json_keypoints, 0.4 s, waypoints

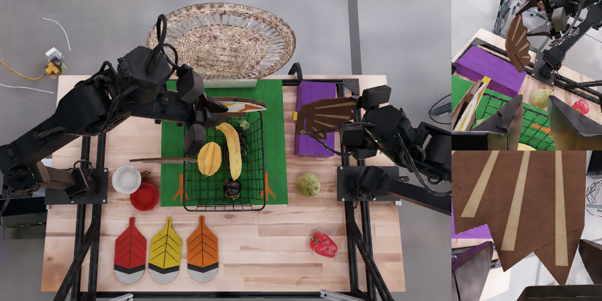R 181 -328 289, 66 17 -73, 72 15 68, 66. L 142 -1 404, -1 -88 -47, -92 -18 36, 18. Camera -2 -3 920, 13 -1 -99, 0 -100 1
{"right": {"points": [102.4, -347.8, 376.8, 150.6, -334.3, 259.7, 212.2, -321.3, 317.8]}, "left": {"points": [143.5, 104.3, 460.4, 124.7, -4.8, 410.4, 159.5, 2.1, 396.8]}}

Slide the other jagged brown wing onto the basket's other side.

{"right": {"points": [85.1, -257.6, 380.7, 172.2, -222.6, 302.6, 195.2, -222.8, 341.1]}, "left": {"points": [143.5, 104.3, 460.5, 124.5, -4.9, 410.5, 159.8, 2.1, 396.7]}}
